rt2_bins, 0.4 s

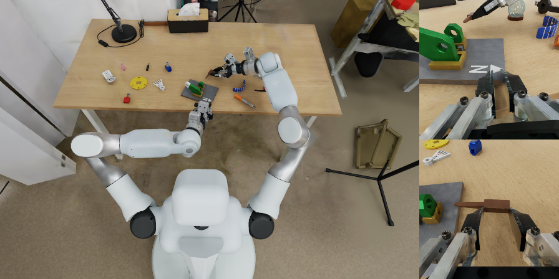R 710 -43 42, 33 80 -51, 90 -42 -7, 31. L 535 -22 19, 91 -26 -33, -28 -96 0, 9. Camera -131 -18 877, 48 -1 -88, 0 -100 1

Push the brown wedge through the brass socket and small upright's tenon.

0 121 139 119 129 128 136 205 128 128 128 128 128 128 232
